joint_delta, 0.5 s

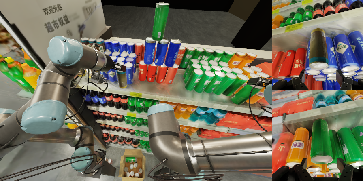R joints 4 -122 89 -78 -47 -61, 331 -577 150, 70 -21 -68, 30 95 1, 73. L joints 22 -123 93 -98 -56 -35, 383 135 170, 72 -26 -64, 35 94 1, 73. Camera -79 5 502, 67 4 -75, 8 -100 2

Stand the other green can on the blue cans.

R395399673447673419499 L500500500500500500501
